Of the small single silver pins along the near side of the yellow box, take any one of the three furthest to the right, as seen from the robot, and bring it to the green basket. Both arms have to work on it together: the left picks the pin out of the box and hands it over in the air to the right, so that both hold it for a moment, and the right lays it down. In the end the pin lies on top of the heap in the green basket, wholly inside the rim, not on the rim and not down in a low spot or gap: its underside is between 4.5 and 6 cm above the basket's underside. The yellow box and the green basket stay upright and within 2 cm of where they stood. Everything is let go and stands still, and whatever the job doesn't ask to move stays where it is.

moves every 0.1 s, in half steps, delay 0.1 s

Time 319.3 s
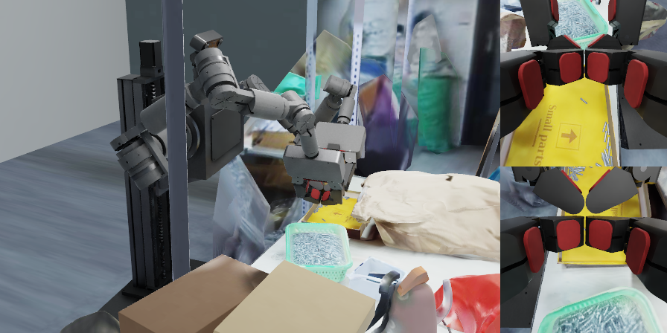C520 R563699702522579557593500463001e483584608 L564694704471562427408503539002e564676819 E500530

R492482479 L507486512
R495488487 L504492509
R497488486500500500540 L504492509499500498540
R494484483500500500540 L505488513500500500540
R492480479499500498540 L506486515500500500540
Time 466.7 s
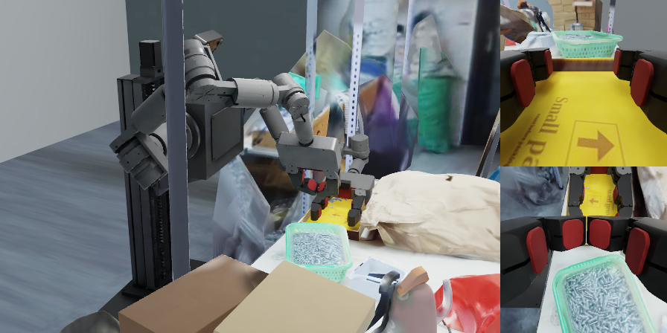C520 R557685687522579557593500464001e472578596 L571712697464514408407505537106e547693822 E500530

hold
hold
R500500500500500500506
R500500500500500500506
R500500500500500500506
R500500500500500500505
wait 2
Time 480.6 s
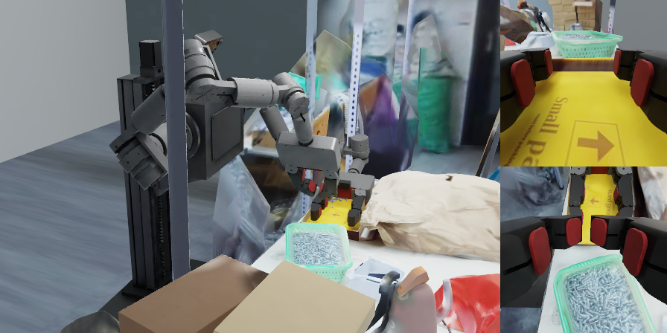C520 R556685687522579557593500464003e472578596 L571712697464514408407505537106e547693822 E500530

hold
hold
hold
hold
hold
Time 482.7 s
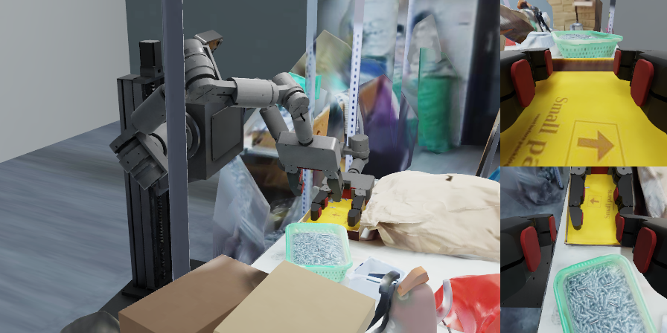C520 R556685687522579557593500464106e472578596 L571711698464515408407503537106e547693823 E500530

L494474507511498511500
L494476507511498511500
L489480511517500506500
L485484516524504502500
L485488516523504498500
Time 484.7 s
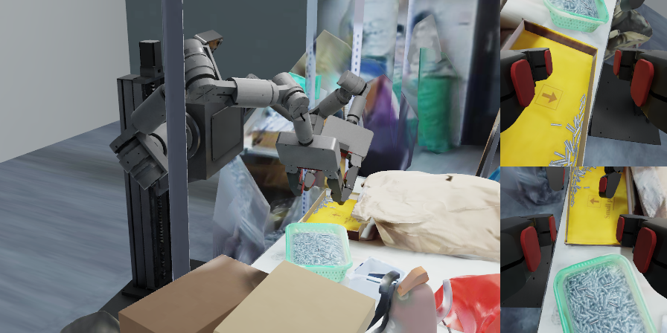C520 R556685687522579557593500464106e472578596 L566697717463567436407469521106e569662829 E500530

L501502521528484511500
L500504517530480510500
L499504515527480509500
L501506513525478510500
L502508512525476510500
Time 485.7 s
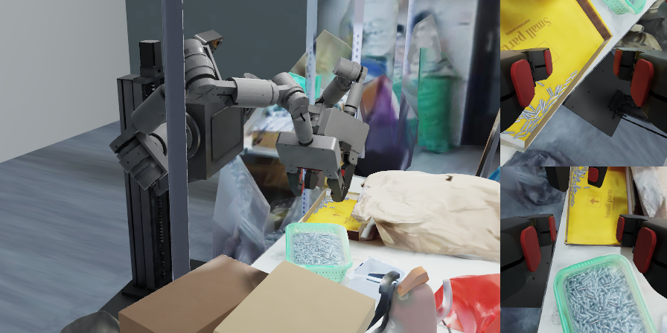C520 R556685687522579557593500464106e472578596 L567700724468583454417452472106e574650821 E500530

L506508504514482508500
L507506502511484507500e501502480
L506506500508486505500e499510481
L504506499506490504500
L504506500506490504500
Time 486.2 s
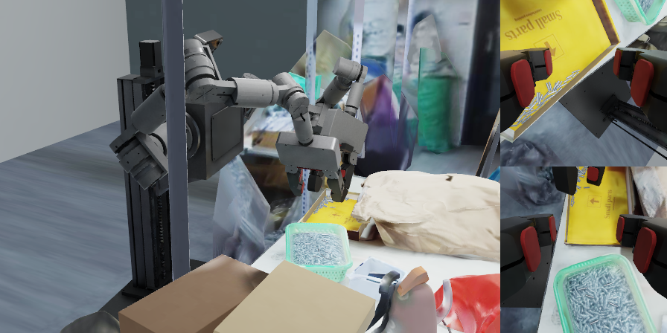C520 R556685687522579557593500464106e472578596 L568701724470585457424451457106e575649818 E500530

L504504500506490504500
L504504500505492502500
L502504499503494501500e499510485
L504504499503494503500e498514484
L504504499503494503500
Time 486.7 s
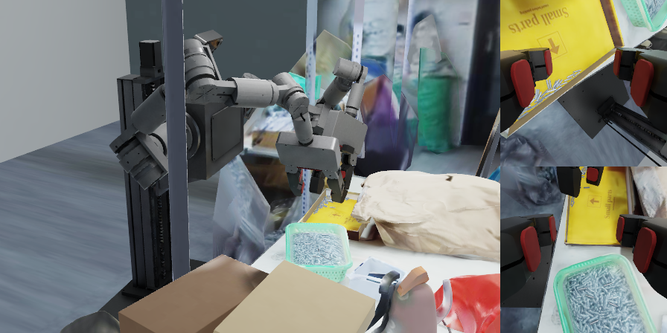C520 R556685687522579557593500464106e472578596 L569703724470586458428451450106e575650816 E500530

L504504499503494503500
L504504499503494501500
L504504499503494501500
L503504501503494503500
L503504501505492502500e498508484
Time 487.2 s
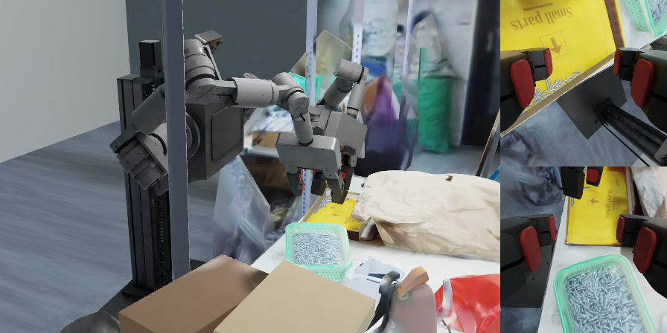C520 R556685687522579557593500464106e472578596 L570704724470586459432451445106e575651814 E500530

L504502499505492502500e497510480
L504502499503494501500
hold
hold
hold
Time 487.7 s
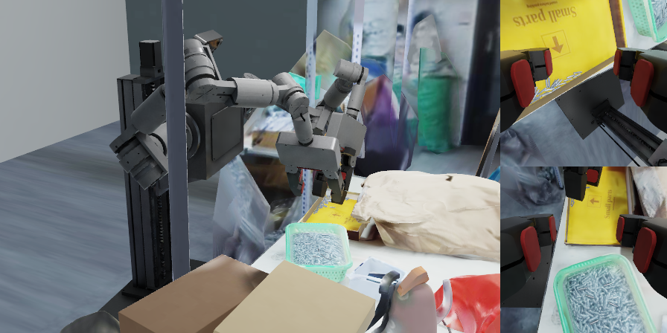C520 R556685687522579557593500464106e472578596 L570704724471587460435452441106e574652812 E500530

hold
L500512500
L500524500
L500520500
L500512500
L500510500
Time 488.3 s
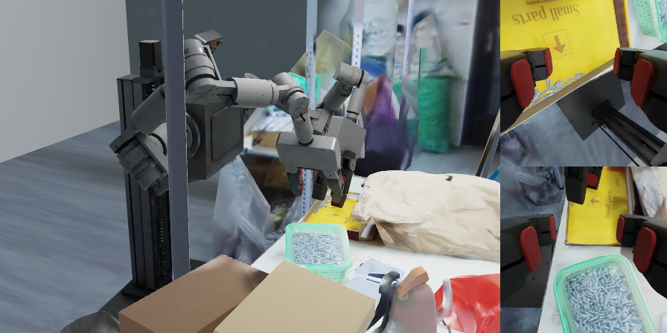C520 R556685687522579557593500464106e472578596 L570708724471587460435452441106e574654813 E500530

L500510500
L500508500e496514491
L496506501499506498500e496514491
L493504505497512497500
L491500505493514494500
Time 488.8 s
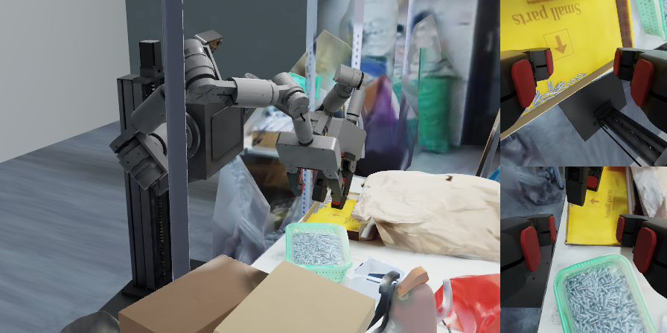C520 R556685687522579557593500464106e472578596 L570709724471587460433452444106e573656812 E500530

L492500507495516493500
L491502510495520491500
L489500511493522492500
L487502511492524490500
L488502513492524490500
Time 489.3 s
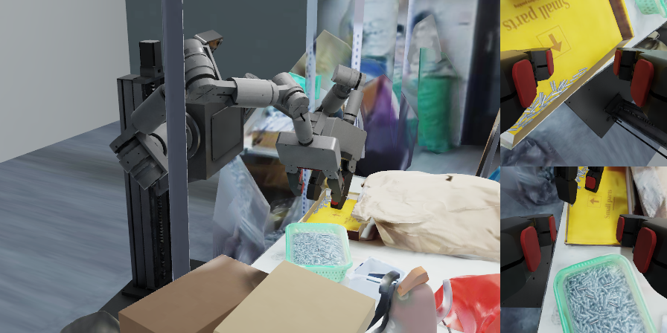C520 R556685687522579557593500464106e472578596 L567709726470587460420454461106e573658814 E500530

L489502515489526489500
L489502517489528489500
L490504519489530489500
L490504519489530487500
L491506521489530487500
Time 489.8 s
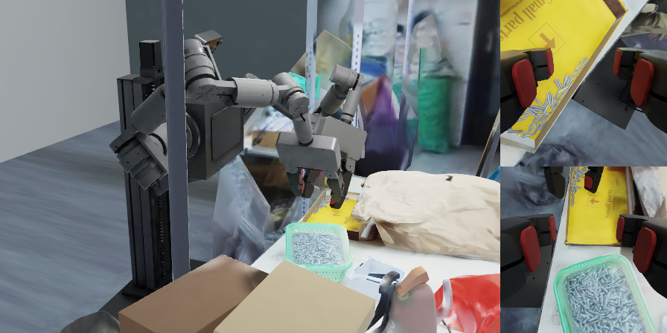C520 R556685687522579557593500464106e472578596 L565710730469586460409461488106e572660817 E500530

L493506520489532487500
L494506519489532487500
L495506521489532487500
L497506520489532487500
L499508520489530487500
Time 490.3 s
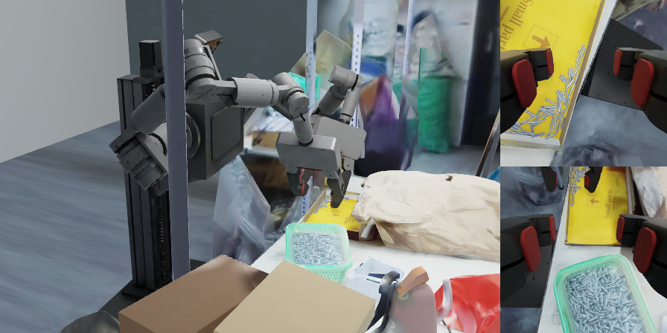C520 R556685687522579557593500464106e472578596 L564711735467586460406473519106e570663821 E500530

L501508519489528487500
L501508519489528489500
L500506511493516494500
L502504510493514494500
L502506512493518492500
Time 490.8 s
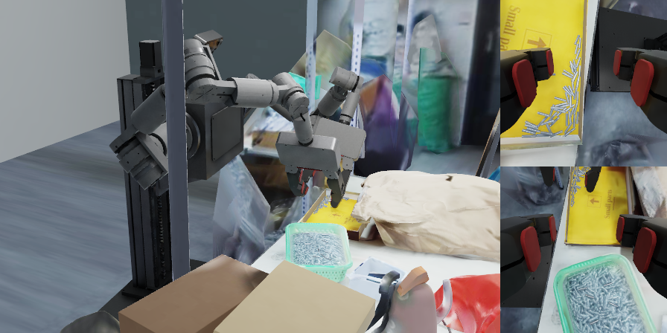C520 R556685687522579557593500464106e472578596 L564713739466585459410483540106e569664823 E500530

L502506510493516494500
L503504507494514496500
L503504507493516494500
L503504507496514495500
L503506507496512495500
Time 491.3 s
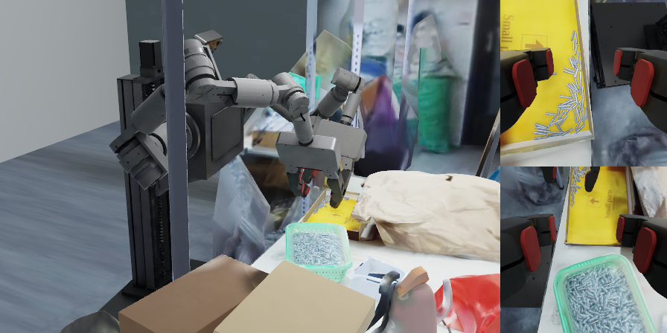C520 R556685687522579557593500464106e472578596 L564714741465584459416491554106e569665825 E500530

L505504507496510495500
L502504506496510495500
L502504506496510495500
L504504505497508497500
L504504505497506497500
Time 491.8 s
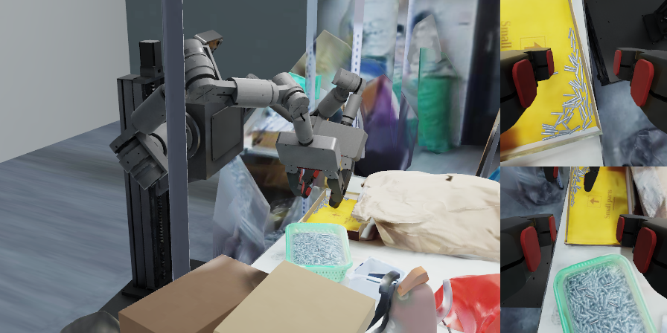C520 R556685687522579557593500464106e472578596 L565715742465584459421497562106e568665825 E500530

L501500504
L501496502
L500494500
L500492500
L500490500
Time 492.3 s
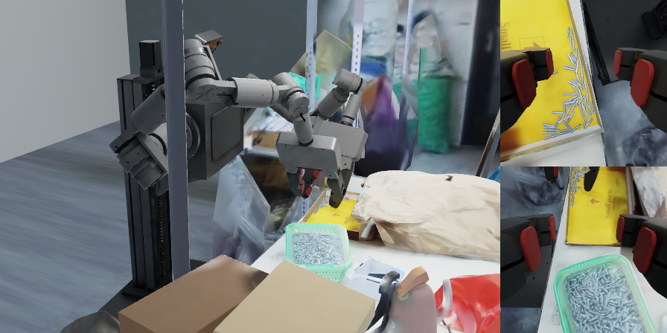C520 R556685687522579557593500464106e472578596 L565714743465584459422497562106e568665826 E500530

L500490500
L500494500
hold
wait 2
R500500494 L501488497504496499500
R498502488498500501500 L502476495507492495500
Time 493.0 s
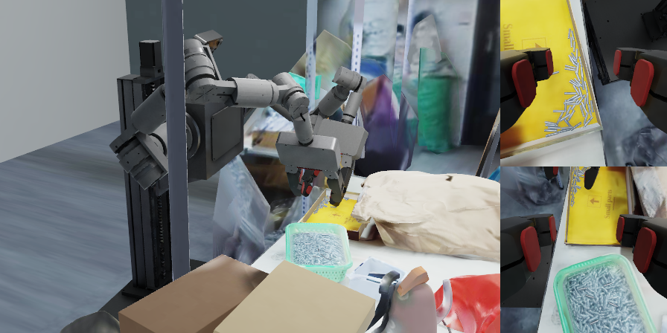C520 R556685687522579557593500464106e472578596 L566712743466585460421496561106e569663825 E500530

R497500486496500501500 L503472492506492493500
R496500484494500502500 L503472490506492493500
R498500484 L501472491509492495500
R498502488 L502476493507492495500
R497500482496500501500 L512488493509492490460e511468489
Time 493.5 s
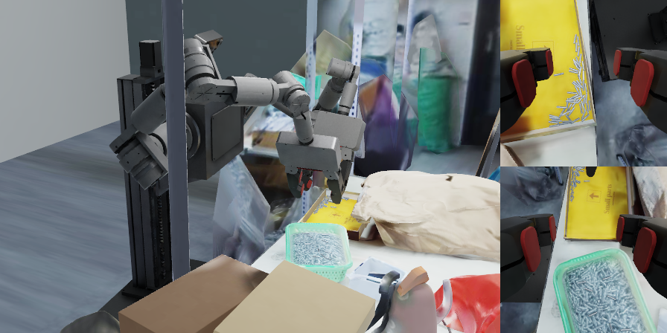C520 R556685683521581555593500464106e471577596 L566705741473589463416497554106e572656821 E500530

R495500476493500503500 L523498493516492485460e515462477
R495500474493500503500 L527500492515492484460
R495502474493500503500 L527500492516494485460
R496502472493500503500 L529502493520492486496
R495500474494500502500 L529500493520492484477
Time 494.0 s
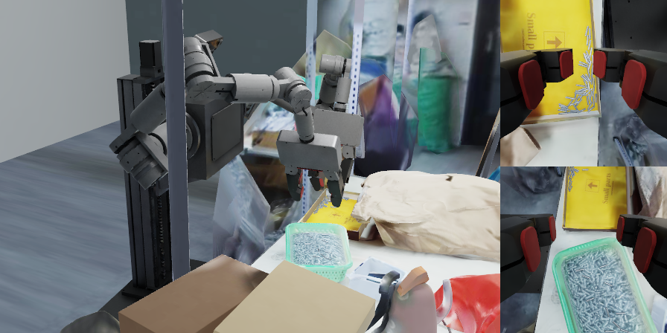C520 R554685676519585549593500464106e471576597 L572705739487596476412500548003e575648813 E500530

R495500474494500502500 L523502493518492487500
R496500472493500503500 L519508493520488490500
R496502472493500503500 L517508494519488493500
R495502474494500502500 L515510494519488493500
R495500474494500502500 L511512496519486493500
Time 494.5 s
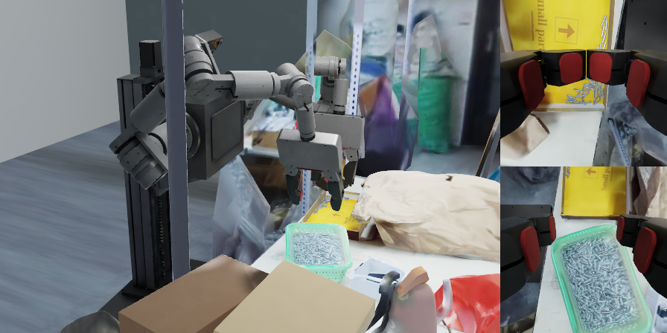C520 R553685670517588545593500464106e470575598 L577707738497600493408500539001e576641799 E500530

R495500474493500503500 L509514495518486491500e488494440
R498500484 L506508498511492494500e491504460
R499502496 L502510499
L501518502
L500520500
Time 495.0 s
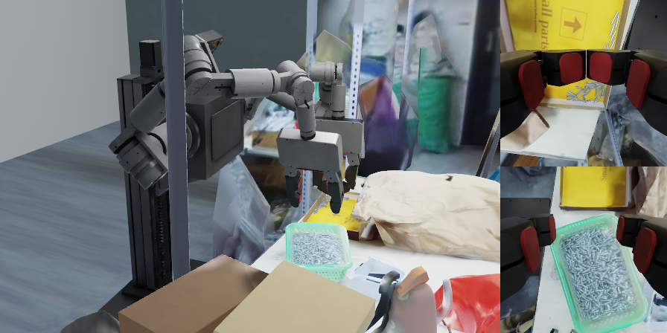C520 R553685666516589542593500464106e470575599 L578710737501600501406501534001e574640791 E500530

L500518500
L502514499
L502514499
L500514500
L500512500
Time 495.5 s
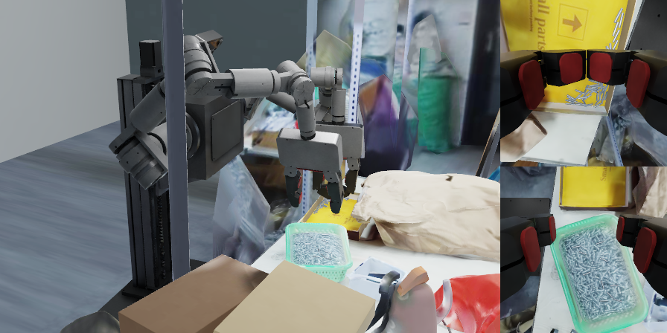C520 R553685666516589542593500464106e470575599 L578714737501600501406501534001e574643792 E500530

L500510500e496516495
L500508500e495516493
L500508500
L502508499
L502506499
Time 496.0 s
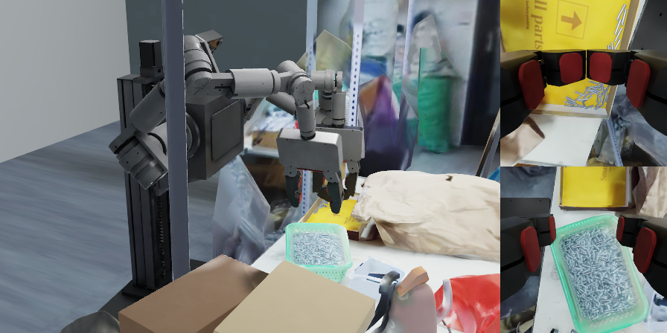C520 R553685666516589542593500464106e470575599 L578716737501600501406501534001e574646791 E500530

L500506500
L500506500
L499506498
L500506500
L500506500
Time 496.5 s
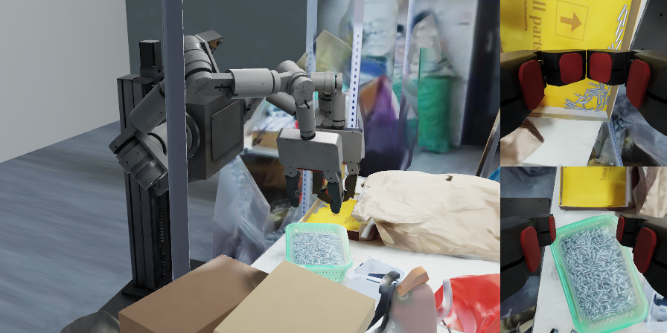C520 R553685666516589542593500464106e470575599 L578718737501600501406501534001e574647791 E500530

L500504500
L500504500
L500506500
L500506500
L500504500
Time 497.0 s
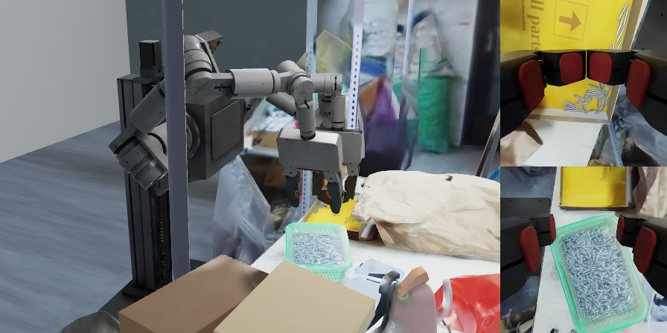C520 R553685666516589542593500464106e470575599 L578719737501600501406501534001e573648792 E500530

L502504499
L502504499
hold
hold
hold
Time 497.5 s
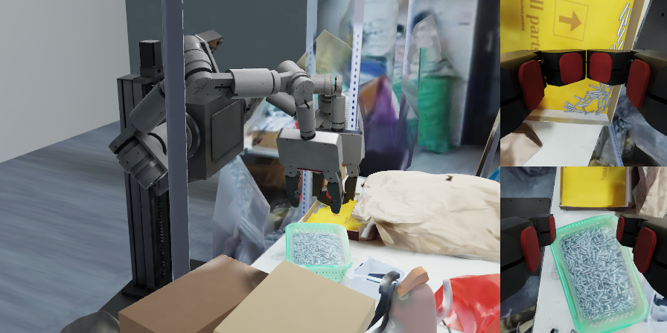C520 R553685666516589542593500464106e470575599 L578720737501600501406501534001e573648792 E500530

hold
L512502498501500504500
L523502498504500509500
L526502496502500510500
L516506496
L506512498
L500512500
